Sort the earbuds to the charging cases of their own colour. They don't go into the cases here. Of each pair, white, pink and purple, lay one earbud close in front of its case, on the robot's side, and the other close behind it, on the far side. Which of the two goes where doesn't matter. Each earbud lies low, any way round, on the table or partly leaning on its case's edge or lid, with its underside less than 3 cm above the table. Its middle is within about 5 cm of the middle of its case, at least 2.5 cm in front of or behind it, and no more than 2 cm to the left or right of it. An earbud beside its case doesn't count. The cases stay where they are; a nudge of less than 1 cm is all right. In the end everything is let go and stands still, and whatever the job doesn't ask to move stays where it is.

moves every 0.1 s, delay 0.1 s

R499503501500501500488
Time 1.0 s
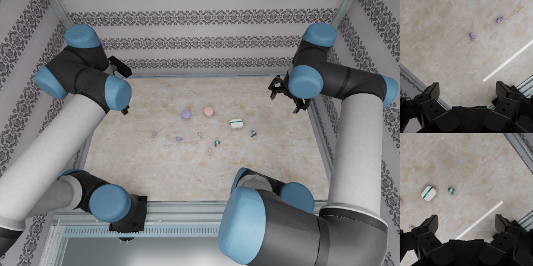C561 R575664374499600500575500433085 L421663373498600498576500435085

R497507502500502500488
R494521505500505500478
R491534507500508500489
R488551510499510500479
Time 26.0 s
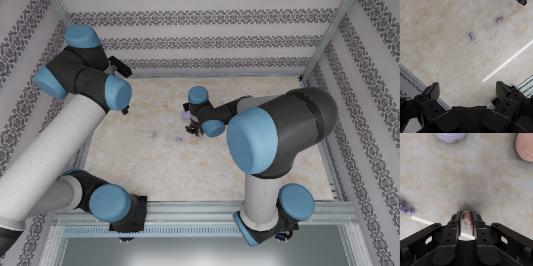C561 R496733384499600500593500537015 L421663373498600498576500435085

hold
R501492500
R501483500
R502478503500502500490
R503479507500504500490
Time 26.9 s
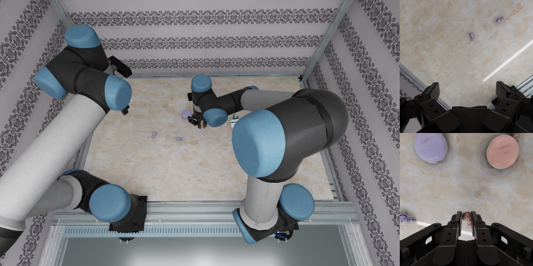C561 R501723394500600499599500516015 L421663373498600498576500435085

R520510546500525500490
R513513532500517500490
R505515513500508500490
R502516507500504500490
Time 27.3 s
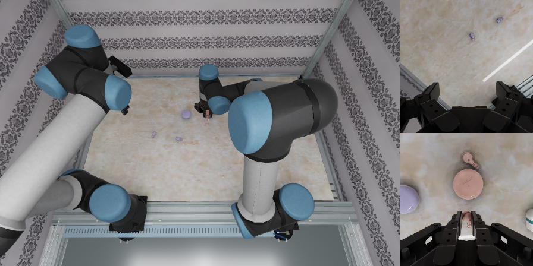C561 R506727406500600499600500492015 L421663373498600498576500435085

R500514502
R500514501
R500510501
R501508502
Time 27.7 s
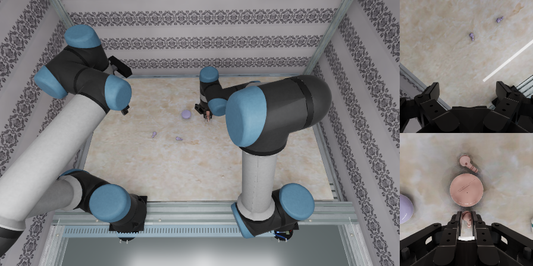C561 R506732408500600500600500490015 L421663373498600498576500435085

R501504502
R501502502
R500500502500500500514
R500500502500500500507
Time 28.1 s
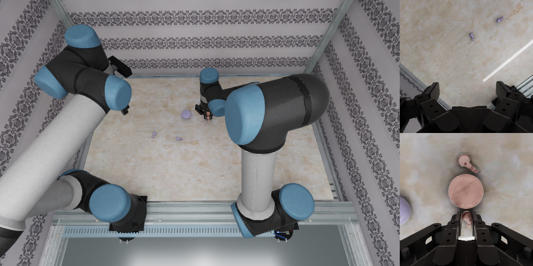C561 R507733408500600499599500490015 L421663373498600498576500435085

R500500501500500500507
hold
hold
hold
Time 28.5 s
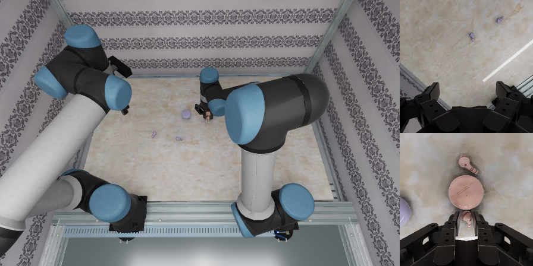C561 R507733408500600499599500490021 L421663373498600498576500435085

hold
R500492500 L502504501500498500486
R500483500 L504507503500496500486
R502471499 L509521506500490500472
R504465499 L513533509501486500485
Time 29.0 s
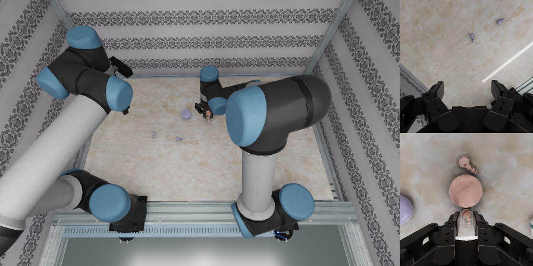C561 R507730408500600499599500490021 L422665373498600498578500437071

R515464493501500500507 L517552512501481500471
R525466488501500500507 L519561514501479500485
R541467480501500500514 L520570514500478500472
R549466476500500500508 L521573514500477499485
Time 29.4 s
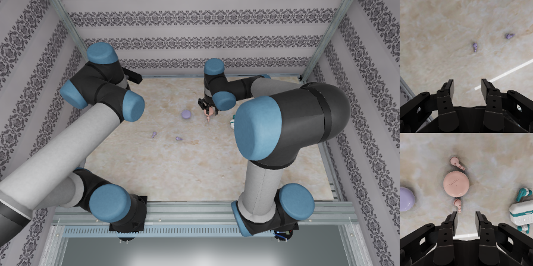C561 R515717404500600500599500490029 L429686378498600499592501460041

R556467472500500500514 L521577513500477499486
R557467471500500500507 L521579514501477499500
R557468470501500500513 L519574512501480500500
R557467470500500500507 L516567511500482500500
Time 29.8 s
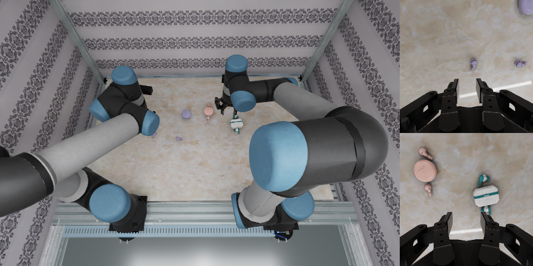C561 R532706396500600499599500490044 L436710383500600500599500484028

R556468470500500500506 L511548507500487500500
R557468471 L507534504499491500500
R556469471 L504515501500497500500
R557469471 L501507500
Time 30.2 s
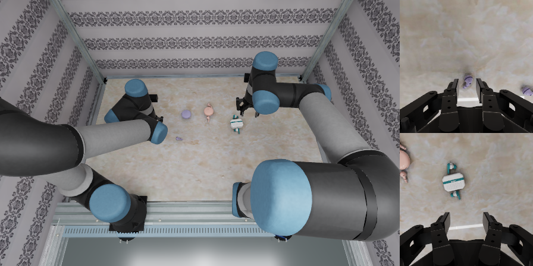C561 R556693384500600499599500490050 L440727386500600500600500500028

R551472473
R546475475
R532482482
R522487488
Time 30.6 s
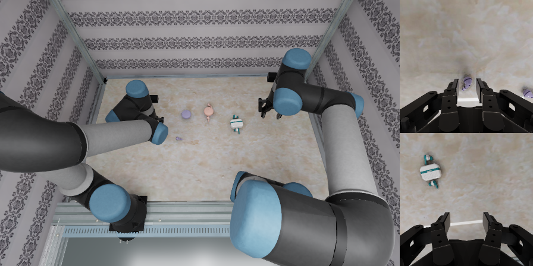C561 R571685377500600499599500490050 L440727386500600500600500500028

R509494495
R503497497
hold
hold
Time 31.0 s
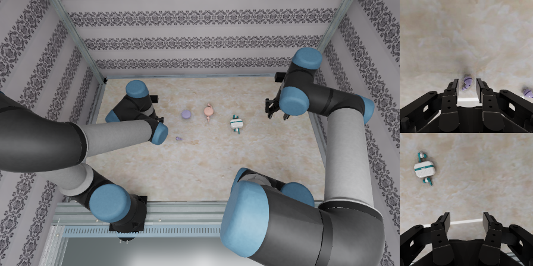C561 R575683375500600499599500490050 L440727386500600500600500500028

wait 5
L501506499
L502512498500502500500
L502517498
L501518499
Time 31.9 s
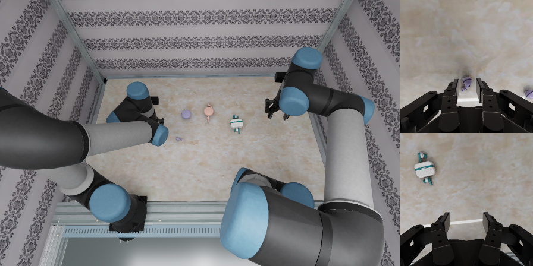C561 R575683374500600500599500490050 L440729385500600500600500499028

L500514500
L500510500
L500504500500500500493
L500502500500500500493
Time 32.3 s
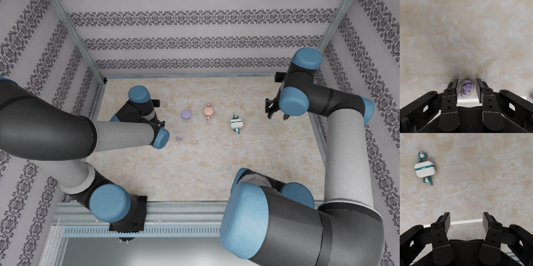C561 R575683374500600500599500490050 L440734385500600500600500498027

L500499500500500500473
L500496501500500500479
L500496501500500500481
L500497501500500500485
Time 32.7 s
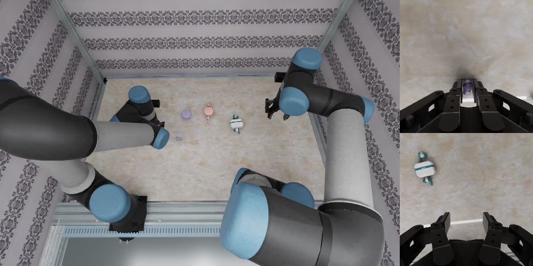C561 R575683374500600500599500490050 L440734385500600500600500498015

L500499501500499500485
L500499501500499500485
L501499502
L501499502
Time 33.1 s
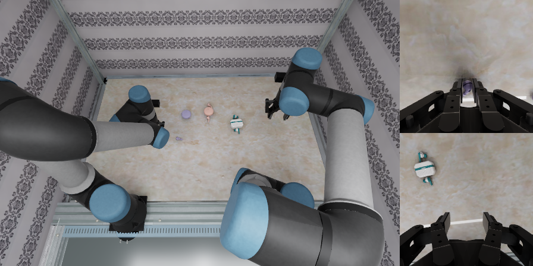C561 R575683374500600500599500490050 L440733385500600499600500499015

hold
hold
hold
L500491500
L500482500
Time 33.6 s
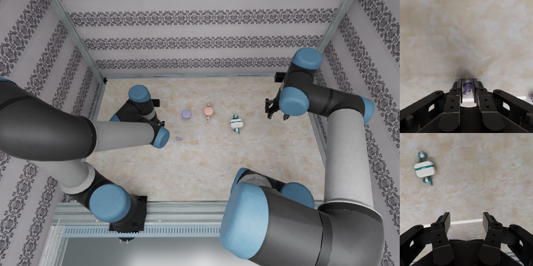C561 R575683374500600500599500490050 L440733385500600500600500499015

L502477502500501500490
L505479505500502500490
L518482517501508500490
L529483527501513500490
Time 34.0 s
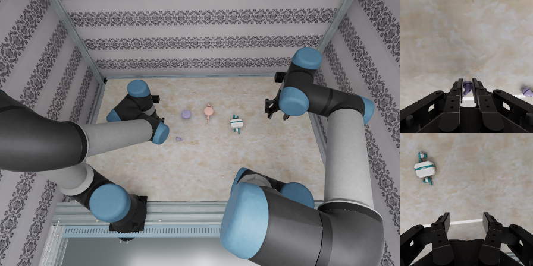C561 R575683374500600500599500490050 L441726386500600499600500497015

L546488543500520500490
L555493551500524500490
L563500558500527500490
L564504557500528500490
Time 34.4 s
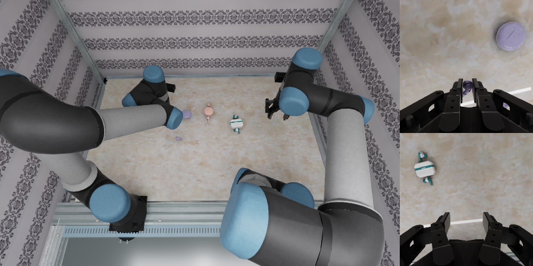C561 R575683374500600500599500490050 L460722405500600501595500469015

L558509553499525500490
L552511547499522500490
L537514532500515500490
L526516521500511500490
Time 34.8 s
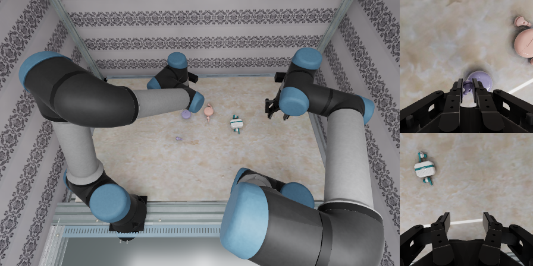C561 R575683374500600500599500490050 L477724421500600500584500446015

L511518508500505500490
L505518504
L501517499
L501515499
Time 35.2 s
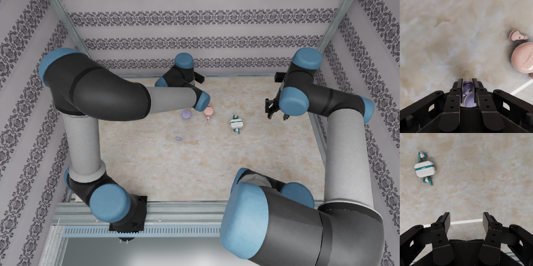C561 R575683374500600500599500490050 L482730425500600501580500440015

L501512497
L501509496
L501506495
L501504496
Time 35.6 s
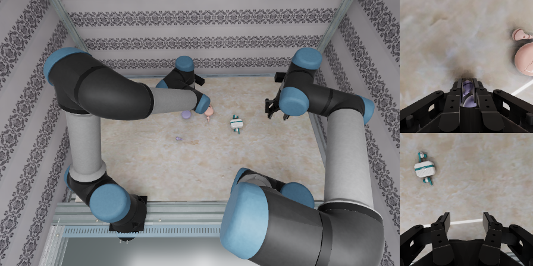C561 R575683374500600500599500490050 L482733424500600501580500440015

L500503497499500500514
L500502498499500500507
L500502498499500500507
hold
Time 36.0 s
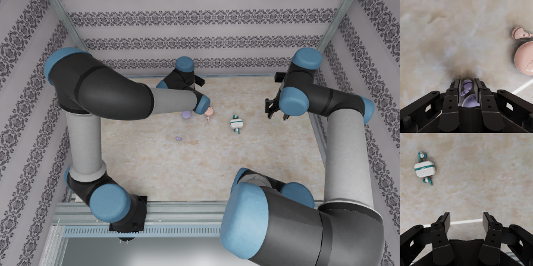C561 R575683374500600500599500490050 L482733424500600500580500440023

hold
hold
hold
L500491500
L500482500
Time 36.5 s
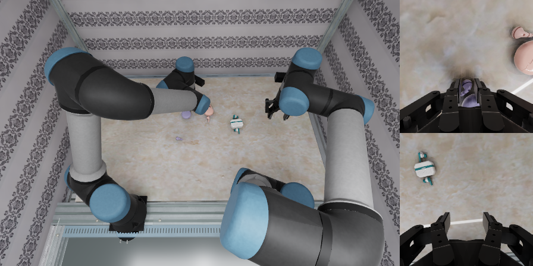C561 R575683374500600500599500490050 L482733424500600500580500440022

L500476500
L500476501
L498478492501505500500
L496479484501509500500
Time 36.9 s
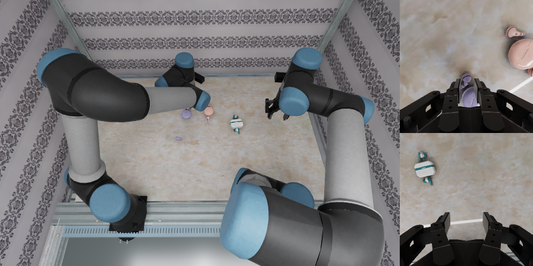C561 R575683374500600500599500490050 L482727423499600499580500440022

L490485462501519499500
L485489447501526499500
L480497429501535499500
L479501424501538500500
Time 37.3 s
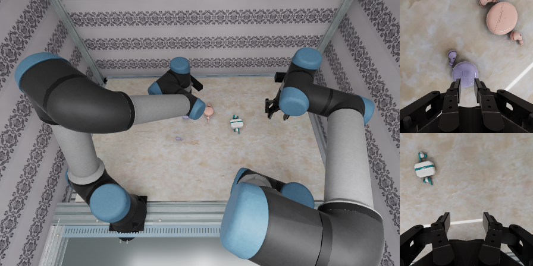C561 R575683374500600500599500490050 L477723408500600499563500422022

L479506427501537500506
L481507434501533499506
L487506454500523499506
L492504469500515499500
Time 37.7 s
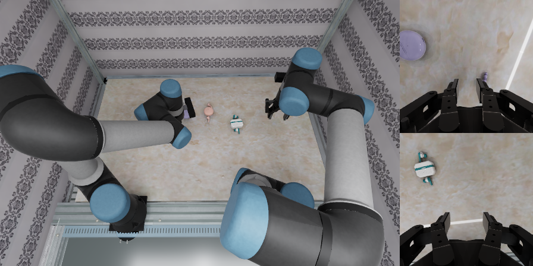C561 R575683374500600500599500490050 L470726383499600500524500403028

L498500489501506500500
L499499495501503500500
L501498501
L501498501
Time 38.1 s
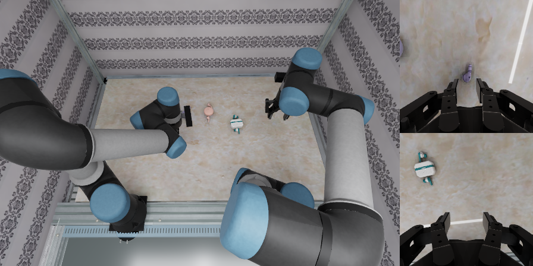C561 R575683374500600500599500490050 L468727377499600500515500401028

L501498501
L501498501
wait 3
L500505501
L500512501500502499500
L500517501
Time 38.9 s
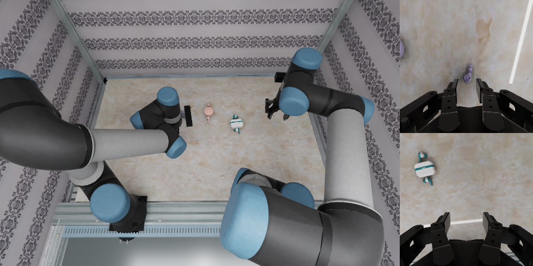C561 R575683374500600500599500490050 L469728378500600500514500401028

L499519500
L498515499
L498512499
L498506499500500501493
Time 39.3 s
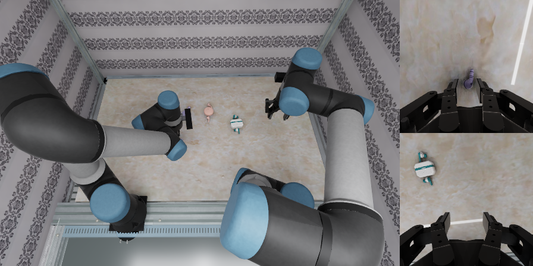C561 R575683374500600500599500490050 L469733378501600500513500401028

L498504499500500501493
L498500498499500501473
L498497499499499500479
L499497499499499500480
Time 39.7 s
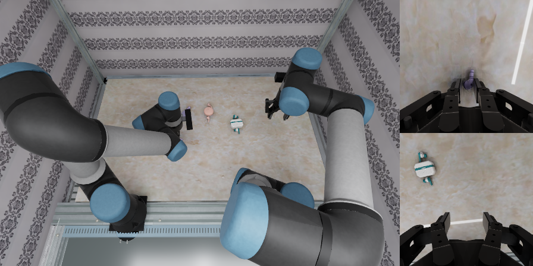C561 R575683374500600500599500490050 L469734378500600500512500401017

L499499500500499500485
L499501499500500500485
L499501500500500500485
hold
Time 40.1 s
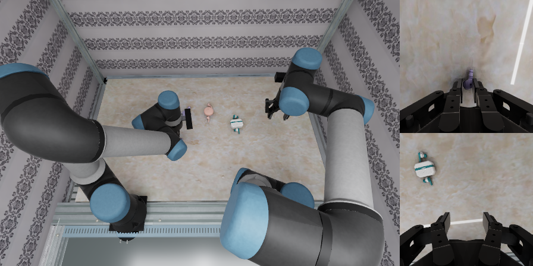C561 R575683374500600500599500490050 L469733378500600500513500401015

hold
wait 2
L499492499
L499483499
L500477502500498500490
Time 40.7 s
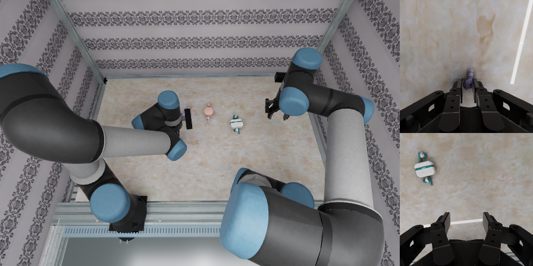C561 R575683374500600500599500490050 L469732378500600500513500401015

L502479505500496500490
L506484514500485500490
L509487522500476500490
L513492536501462500490
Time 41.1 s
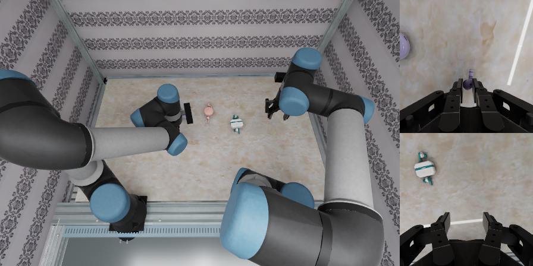C561 R575683374500600500599500490050 L470725380500600500523500403015

L515496543500454500490
L515502544500452500490
L513505540500456500490
L509510528500470500490
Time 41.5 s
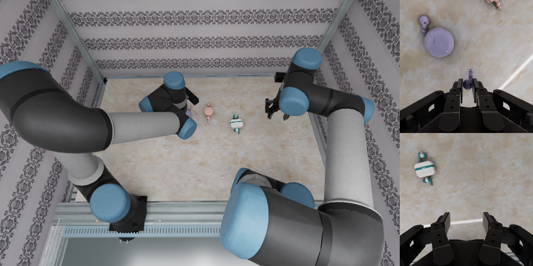C561 R575683374500600500599500490050 L475724395500600500570500429015

L506513520500480500490
L503516508500492500490
L501516504500496500490
L500515501
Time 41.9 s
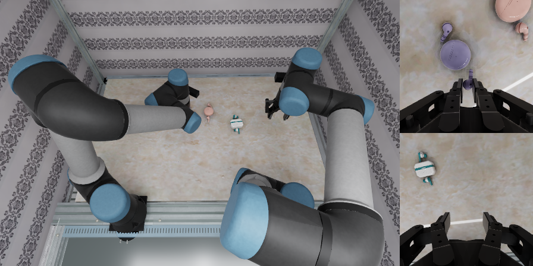C561 R575683374500600500599500490050 L477729401500600500585500447015

L500513501
L500510501
L499507501
L499504501500500500514
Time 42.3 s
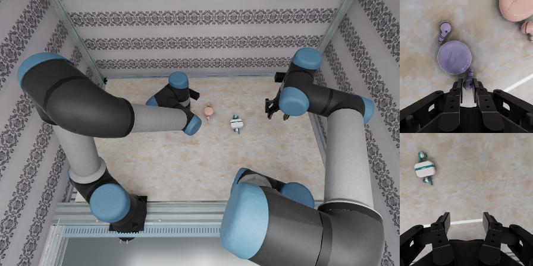C561 R575683374500600500599500490050 L477732401500600500585500448015

L499502500500500500507
L499501500500500501507
hold
hold
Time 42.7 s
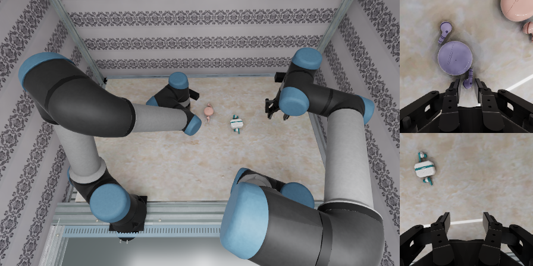C561 R575683374500600500599500490050 L477733401500600500585500448023

hold
hold
L500492500
L500484500
L498472499
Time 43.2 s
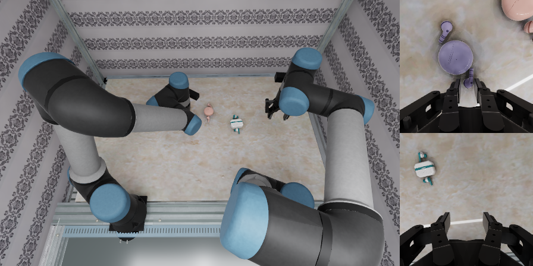C561 R575683374500600500599500490050 L476732401499600500585500448022

L496466498
L482465491501500499507
L471468486501500499507
L452470476501500499514
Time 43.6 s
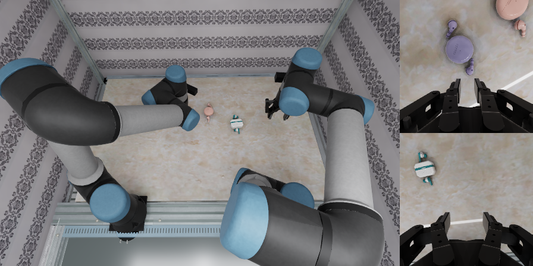C561 R575683374500600500599500490050 L473722399499600500585500448025

L443470471500500500507
L433470466500500500514
L433470465500500500507
L438472468501500499514
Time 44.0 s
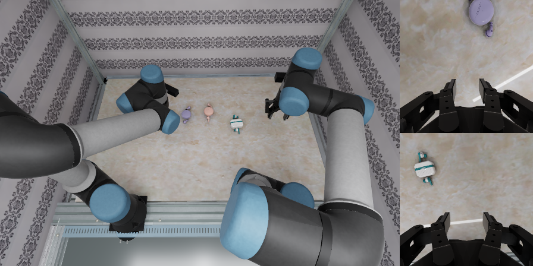C561 R575683374500600500599500490050 L452712389499600499585500448039

L445475471501500499508
L461482480501500500507
L474488486
L489495494
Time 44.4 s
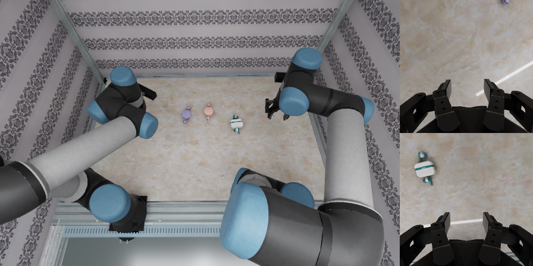C561 R575683374500600500599500490050 L434704379499600500585501448050

L495498497
hold
hold
hold
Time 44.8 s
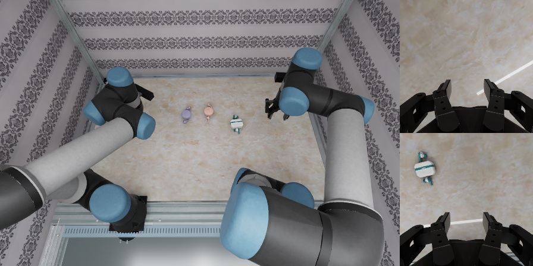C561 R575683374500600500599500490050 L433703378499600500585501448050

hold
hold
hold
hold
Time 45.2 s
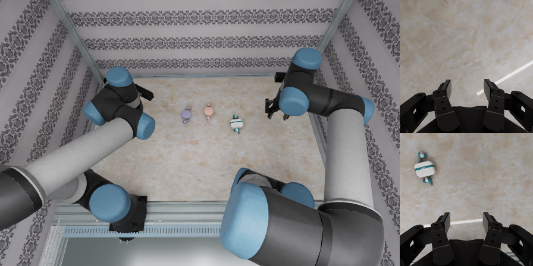C561 R575683374500600500599500490050 L433703378500600500585501448050

hold
hold
hold
hold
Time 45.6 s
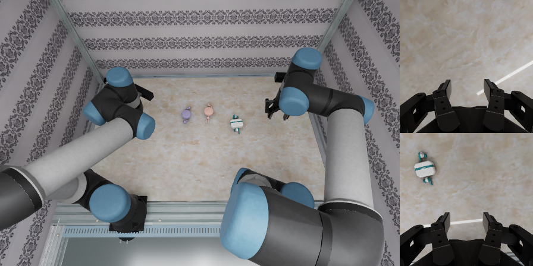C561 R575683374500600500599500490050 L432703378499600500585501448050

hold
hold
